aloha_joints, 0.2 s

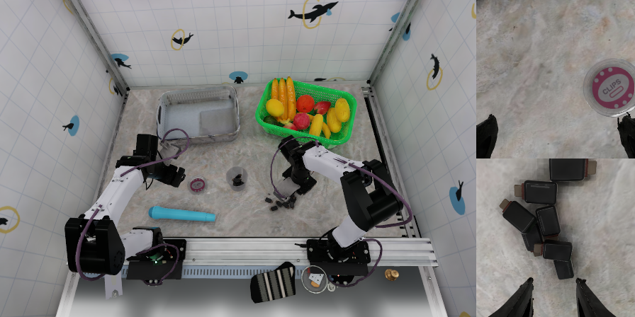R joints 30 92 52 -52 0 -104, 216 -185 36, -3 -2 -100, 73 68 -3, 32. L joints -4 68 43 -43 9 19, 255 264 98, 37 -17 -91, -41 -91 0, 92. Camera -176 -29 971, 48 5 -87, 2 -100 -5
[-0.074, 1.185, 0.746, -0.749, 0.149, 0.331, 1.00, 0.532, 1.602, 0.906, -0.913, -0.003, -1.820, 0.34]

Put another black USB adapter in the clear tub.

[-0.074, 1.185, 0.746, -0.749, 0.149, 0.331, 1.00, 0.537, 1.626, 0.892, -0.855, 0.000, -1.878, 0.35]
